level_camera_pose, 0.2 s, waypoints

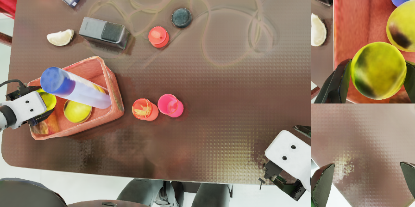R 83 562 -2, -39 83 40, 63 -7 77, 81. L -462 596 119, 21 86 46, 30 39 -87, 56. Camera 695, -27 95 16, 96 27 0
R521641249461583540563493577081 L384649280521586546530539413056

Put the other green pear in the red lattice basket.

R521641249461583540563493577082 L383658280513591539532533411034
